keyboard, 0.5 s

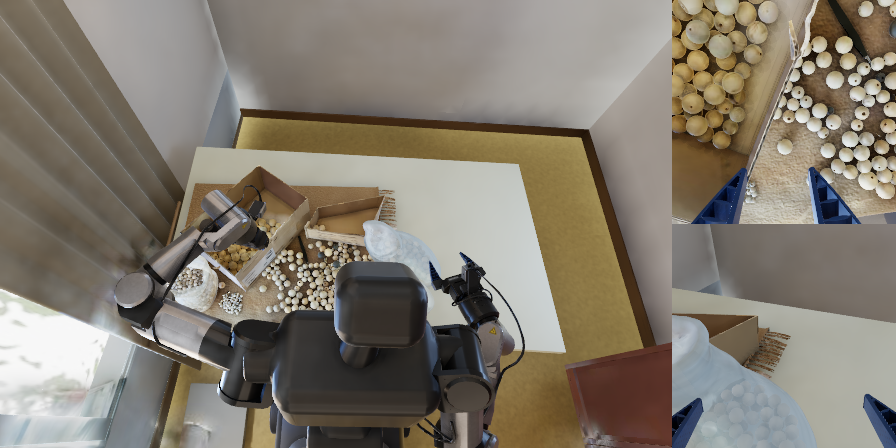R 356 1079 429, -27 28 92, 96 -2 29, 101. L -250 1076 473, 6 99 15, 97 -2 -26, 37. Camera 1315, 1 89 46, 100 -1 0

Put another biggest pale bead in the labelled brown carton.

L> d43 f101 s70 k8 e1 j3 x1
